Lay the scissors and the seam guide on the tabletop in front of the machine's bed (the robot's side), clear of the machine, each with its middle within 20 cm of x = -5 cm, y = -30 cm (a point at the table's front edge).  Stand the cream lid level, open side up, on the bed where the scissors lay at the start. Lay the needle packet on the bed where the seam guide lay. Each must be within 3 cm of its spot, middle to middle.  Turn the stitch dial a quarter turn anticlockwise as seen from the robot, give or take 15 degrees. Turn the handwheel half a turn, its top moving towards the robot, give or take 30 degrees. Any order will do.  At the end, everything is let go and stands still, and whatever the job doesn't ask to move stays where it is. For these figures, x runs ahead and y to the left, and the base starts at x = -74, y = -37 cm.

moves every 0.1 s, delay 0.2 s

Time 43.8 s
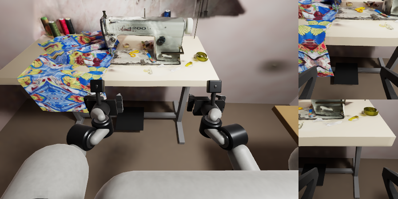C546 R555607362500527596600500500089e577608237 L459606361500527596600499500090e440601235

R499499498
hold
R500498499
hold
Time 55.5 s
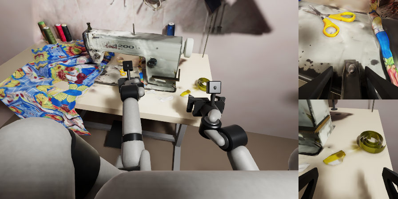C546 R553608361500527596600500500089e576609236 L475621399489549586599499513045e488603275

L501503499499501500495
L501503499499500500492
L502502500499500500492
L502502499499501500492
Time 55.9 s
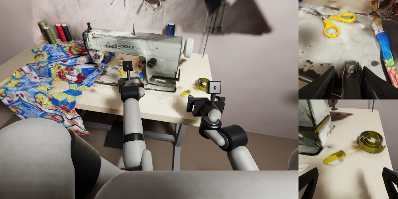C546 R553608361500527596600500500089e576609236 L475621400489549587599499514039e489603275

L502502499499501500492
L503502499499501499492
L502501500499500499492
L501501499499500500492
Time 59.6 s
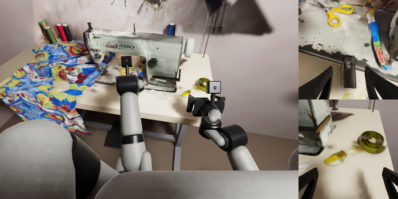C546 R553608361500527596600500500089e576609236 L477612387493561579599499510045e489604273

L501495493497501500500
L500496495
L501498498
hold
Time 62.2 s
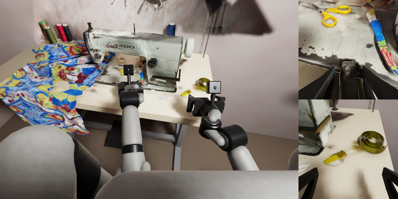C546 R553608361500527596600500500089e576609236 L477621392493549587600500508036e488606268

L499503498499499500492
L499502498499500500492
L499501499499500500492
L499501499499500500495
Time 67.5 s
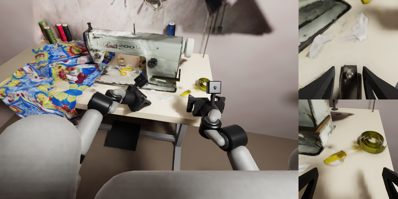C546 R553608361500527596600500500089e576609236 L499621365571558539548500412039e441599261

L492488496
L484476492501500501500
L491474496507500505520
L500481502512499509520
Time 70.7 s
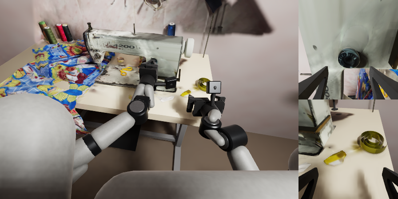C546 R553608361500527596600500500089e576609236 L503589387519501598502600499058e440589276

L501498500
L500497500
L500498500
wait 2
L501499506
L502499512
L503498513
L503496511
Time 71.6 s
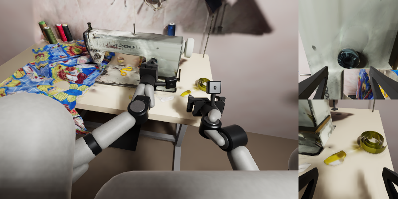C546 R553608361500527596600500500089e576609236 L504590388519501598501600499058e440589276

L502497507
L502499506
L501499507
L501499508
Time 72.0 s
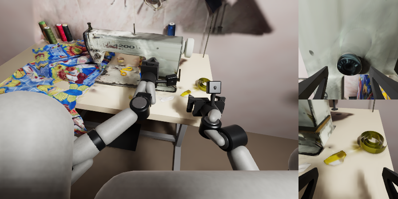C546 R553608361500527596600500500089e576609236 L505589392519500598501600500058e443589279

L502498509
L502499507
L501498504500501499494
L500499502500501500494
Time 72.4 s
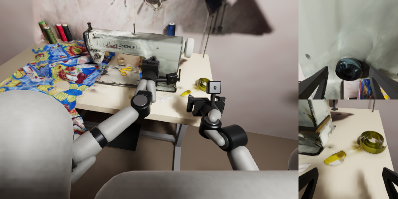C546 R553608361500527596600500500089e576609236 L505589395519500598500600500058e444589280

L500500501499500500488
L500500501499500499488
L500500501499500499488
L500501500499500499488
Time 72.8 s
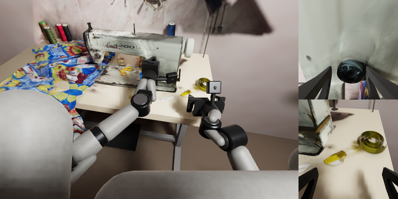C546 R553608361500527596600500500089e576609236 L505589395519499598500600501045e444588281

L500499500500500500488
L500498500500500500488
L500498500500500500494
L500499500500500500494
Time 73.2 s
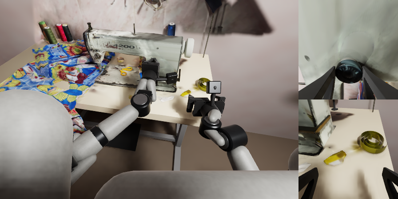C546 R553608361500527596600500500089e576609236 L505589395519500598501600500037e445589280

L499499500497500485494
L500498500494500470504
L499498501493499465500
L500500500492500465500
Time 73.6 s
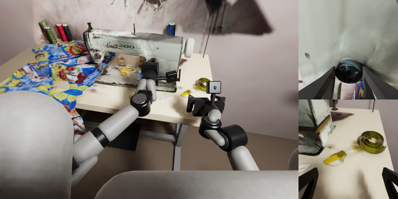C546 R553608361500527596600500500089e576609236 L505589395520500598514599497037e446591279

L501500500492500464500
L500501500492500464500
L501500500492500464500
L500500500492499465500e539517484
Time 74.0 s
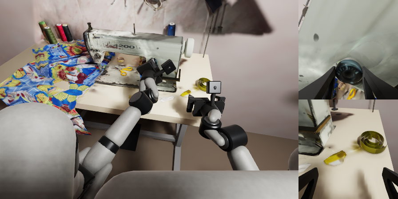C546 R553608361500527596600500500089e576609236 L505589395520500598561578488037e456600273

L501500500492500465500e542514485
L501500500492500464500
L501499500493500464500
L501500500493500464500
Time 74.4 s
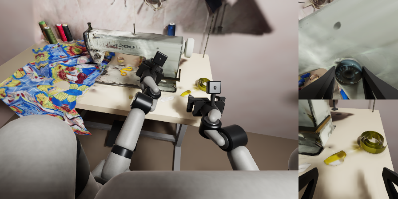C546 R553608361500527596600500500089e576609236 L505589395519500598591537482037e471606268

L501500500495500479500
L501500500498500494500
hold
hold
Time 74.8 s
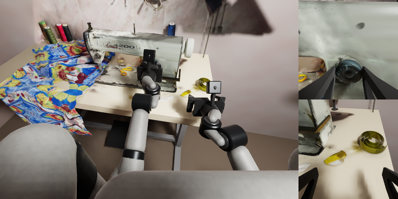C546 R553608361500527596600500500089e576609236 L505589395519499598598500481037e482608265

L501500500499501500520
L501500500499501500520
L500499500500500500514
hold
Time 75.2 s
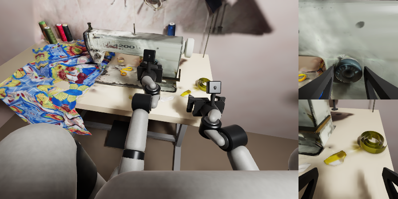C546 R553608361500527596600500500089e576609236 L505589395519500598598500481049e482608265

hold
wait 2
L496500486
L492500472499499500500
L480509479494495500494
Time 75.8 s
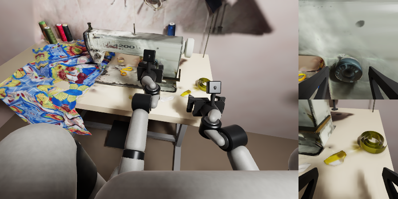C546 R553608361500527596600500500089e576609236 L505589395519500598598500481056e482608264

L471521494489491500494
L471517501490491500495
L472510504492491500500
L470511507491490500500
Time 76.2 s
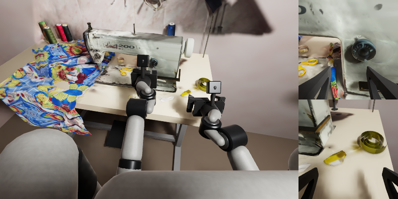C546 R553608361500527596600500500089e576609236 L495595389510511599599498490050e481610260

L471511508491491500500
L473511508491492500500
L471514509490490501500e514493514
L472512508491491501500e516492514
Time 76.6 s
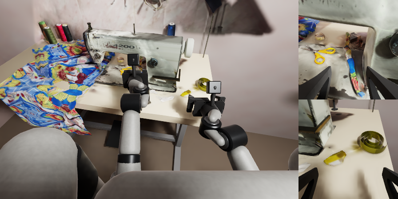C546 R553608361500527596600500500089e576609236 L485599391500521598600497501049e483609262

L477513511492493500500
L478515513493493500500
L480515513494494501500
L484509510495495501500
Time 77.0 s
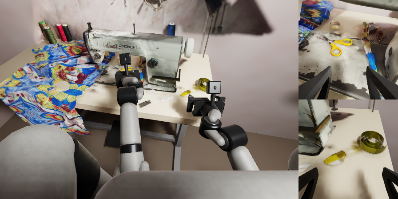C546 R553608361500527596600500500089e576609236 L474605395489533594599497513049e487606268

L489507510497497501500
L495506510e508493509
L497507509e509493507
L499504507
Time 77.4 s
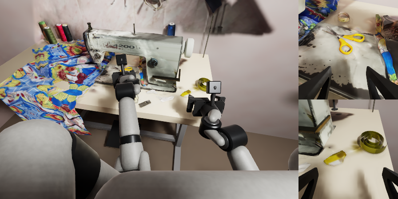C546 R553608361500527596600500500089e576609236 L469610399484539591598498518049e488604274

L498503506
L498502506
L498503506
L499503507
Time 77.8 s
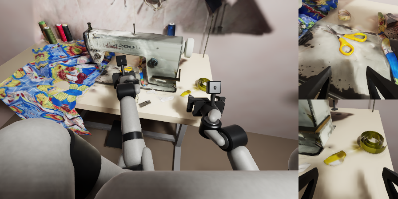C546 R553608361500527596600500500089e576609236 L468613402484539590598498518049e490602276

L498501505
L499499502
L500498501e505497501
Le505497501
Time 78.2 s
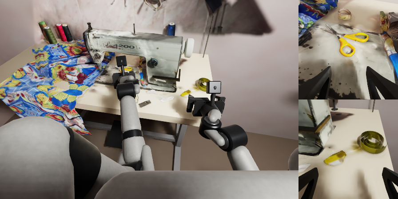C546 R553608361500527596600500500089e576609236 L468615404484540590598499518049e490601277

hold
hold
hold
L495508506500502501500
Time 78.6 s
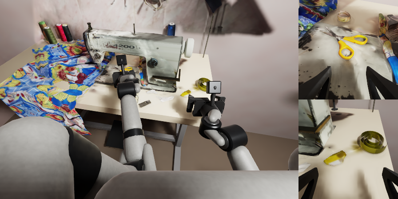C546 R553608361500527596600500500089e576609236 L468613404484539591598498518049e491601278

L491518513500505501500
L492518513499503500500
L497508513
L501501514
L502501512
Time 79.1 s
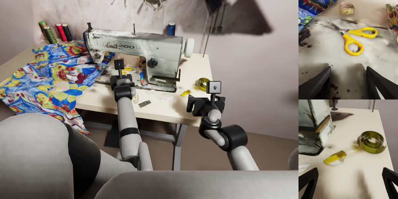C546 R553608361500527596600500500089e576609236 L464621408486540591599500515049e488600280

L500502510
L500501510
L500501511
L499500512
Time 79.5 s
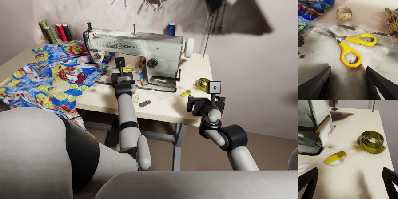C546 R553608361500527596600500500089e576609236 L464621413487539591599500514049e487596285

L499500513
L500500513
L501500508500500499492
L501499503500500499492
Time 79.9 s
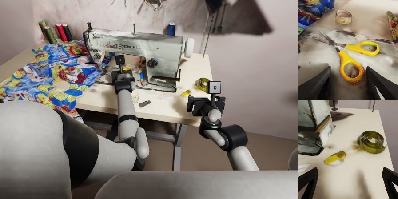C546 R553608361500527596600500500089e576609236 L463621419487538591599500514049e486592290

L500500500500500500485
L500500499499500500485
L500501499499500499485
L501499500500500499485
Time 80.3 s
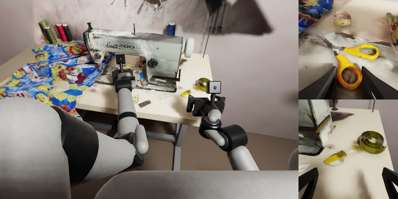C546 R553608361500527596600500500089e576609236 L464621420487538591599500514035e486591292

L500499500500500500492
L500499500500500500492
L501495491501500500492
L502491485
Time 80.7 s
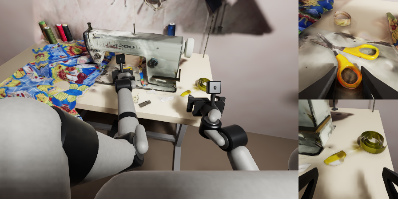C546 R553608361500527596600500500089e576609236 L464621420487538591599500514033e486592291

L503493484
L504490482
L504483478
L502488485
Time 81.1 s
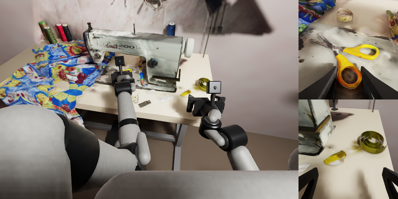C546 R553608361500527596600500500089e576609236 L464620414487538591599499515033e487596286

L499499494
L500503499
hold
hold
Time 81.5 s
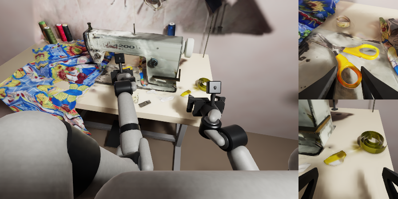C546 R553608361500527596600500500089e576609236 L466614410487537592599498514033e489599282

hold
hold
hold
R501496504498497504500 L494499486500502500490
